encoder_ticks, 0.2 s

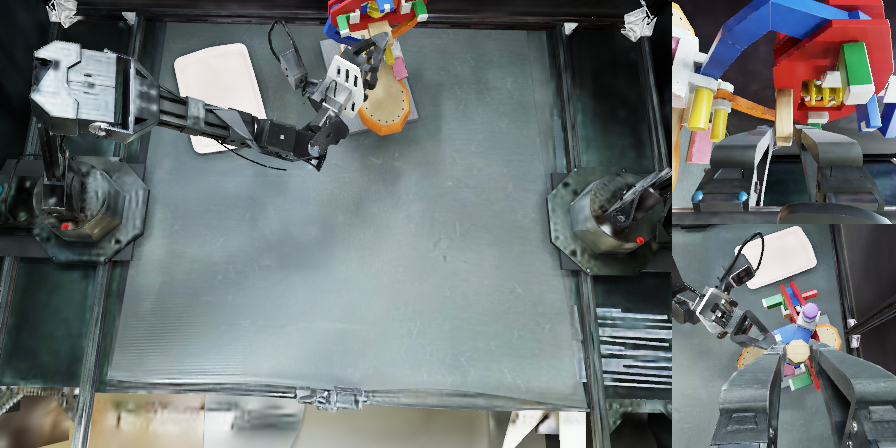R joints -48 1 -18 33 74 -45, 260 -77 366, 2 70 -71, 100 -3 -1, 17. L joints 7 23 15 115 63 135, 238 -49 203, 87 -49 1, -1 0 100, 14. Camera -284 22 937, 28 0 -96, 2 -100 1
1498,2055,1849,2419,2890,1534,17,2129,2307,2224,3359,2765,3582,14

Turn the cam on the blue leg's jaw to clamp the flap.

1512,2053,1854,2418,2884,1542,0,2129,2307,2224,3360,2765,3579,0
